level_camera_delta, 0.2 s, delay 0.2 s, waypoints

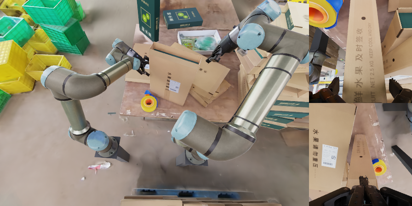R 300 556 559, -34 93 15, -41 0 -91, 1. L -16 807 702, 79 50 -35, 41 0 91, 88. Camera 1363, 0 88 47, 100 0 0

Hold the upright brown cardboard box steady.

R500504500500500500499 L507506496500500500500
